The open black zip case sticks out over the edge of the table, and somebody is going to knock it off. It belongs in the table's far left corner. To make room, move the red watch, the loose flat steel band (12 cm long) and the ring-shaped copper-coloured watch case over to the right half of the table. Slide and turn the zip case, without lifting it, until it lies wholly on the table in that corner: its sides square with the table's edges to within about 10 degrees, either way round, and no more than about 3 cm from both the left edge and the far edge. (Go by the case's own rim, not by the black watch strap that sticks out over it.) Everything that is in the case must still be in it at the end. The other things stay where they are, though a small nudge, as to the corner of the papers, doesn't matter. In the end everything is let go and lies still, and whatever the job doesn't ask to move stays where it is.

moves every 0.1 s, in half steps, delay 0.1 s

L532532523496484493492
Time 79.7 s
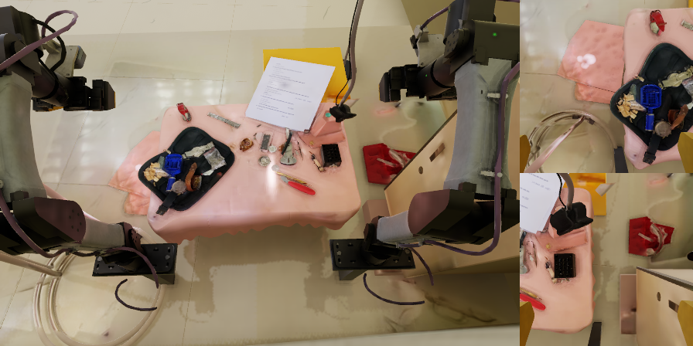C563 R574632368499589545600499503093 L397633365498589545600500503093

L566564544491470486492
L593590565487456480488
L592596577489442480492
L585594585494432481488
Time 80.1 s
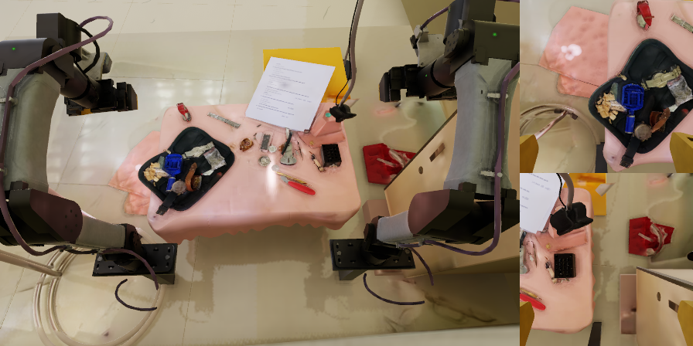C563 R574632368499589545600499503093 L409643370501593537599495511081

L583590585496428482491
L585588585496428484487
L587590584496428484491
L591592584496428484488
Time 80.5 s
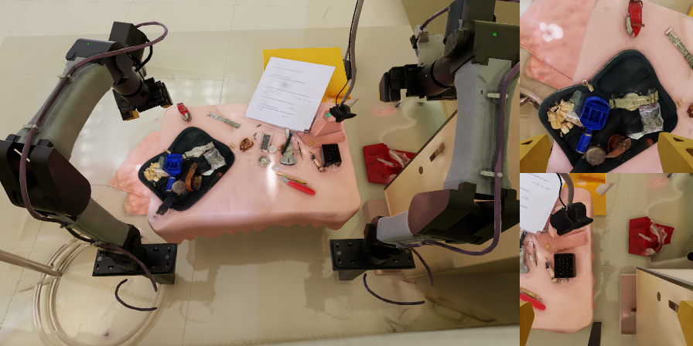C563 R574632368499589545600499503093 L424660381498596529592490538065

L592586585498428484492
L596576588501430485488
L597572590501430487491
L598576586500432490487
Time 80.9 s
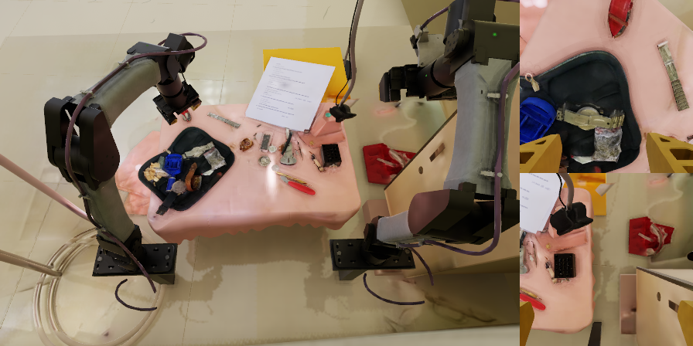C563 R574632368499589545600499503093 L439677392496598521575489565049

L597582580496432491492
L580572563497448495500
L567560548498466499500
L552550531499480502500
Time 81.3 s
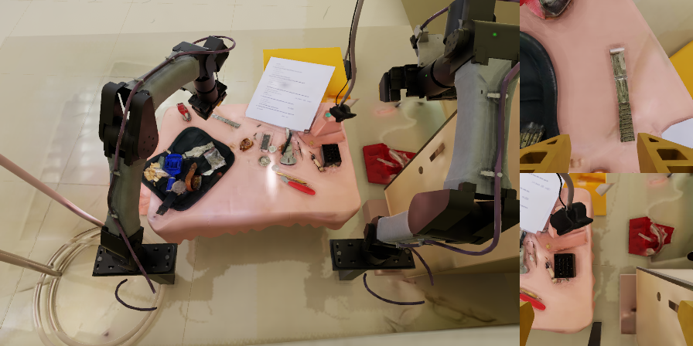C563 R574632368499589545600499503093 L456691406497598519555486582039

L550546529497488505500
L530536514495492505500
L510526500494494508500
L492512485492496508500
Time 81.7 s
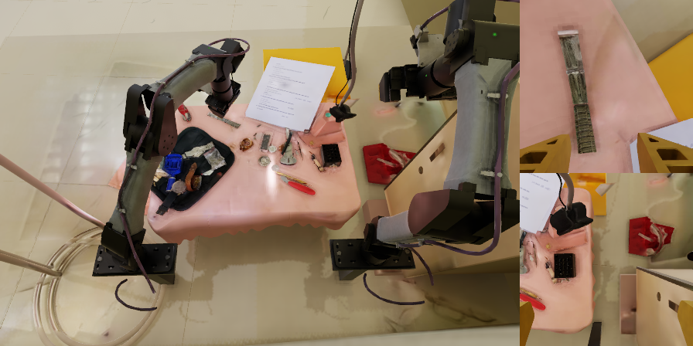C563 R574632368499589545600499503093 L464696412498598521550482585039

L491506488494496508500
L491506488494498508500
L491506488494498508500
L493506487494498508500
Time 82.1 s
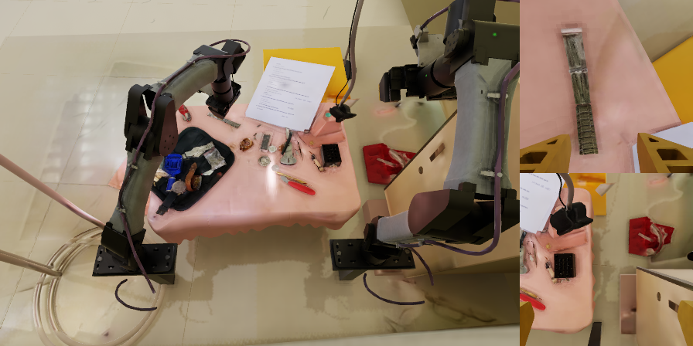C563 R574632368499589545600499503093 L464697412497598520549484585039

L496506491495498505500
L498508492
L501504494
hold
